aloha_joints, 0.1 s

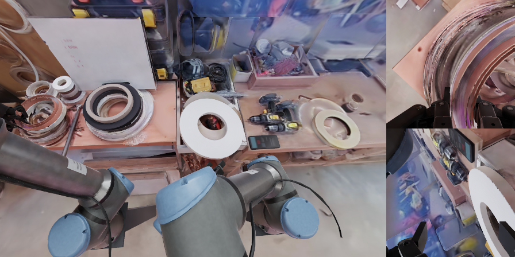R joints 16 -137 -120 92 -62 107, 207 -129 163, 69 -69 -24, 15 45 -88, 82. L joints -34 -110 -102 -58 90 8, 437 745 141, 0 0 -100, 73 -68 0, 25. Camera 72 1 808, 42 -5 -91, -6 -100 3
[-0.601, -1.927, -1.781, -1.004, 1.576, 0.135, 0.29, 0.287, -2.385, -2.086, 1.597, -1.086, 1.870, 0.94]

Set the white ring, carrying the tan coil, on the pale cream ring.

[-0.601, -1.887, -1.742, -1.082, 1.576, 0.135, 0.00, 0.140, -2.258, -2.125, 1.666, -1.142, 1.995, 1.00]
